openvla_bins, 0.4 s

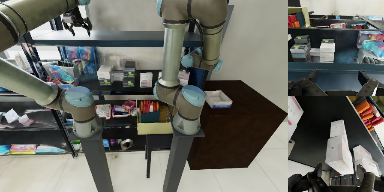R 186 -191 1130, -60 30 74, -61 43 -67, 75. L -379 -372 847, -3 48 88, -100 3 -5, 88. Camera 697, 2 -84 -54

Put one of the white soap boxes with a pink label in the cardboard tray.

128 128 128 128 129 129 44 128 128 128 128 128 128 255
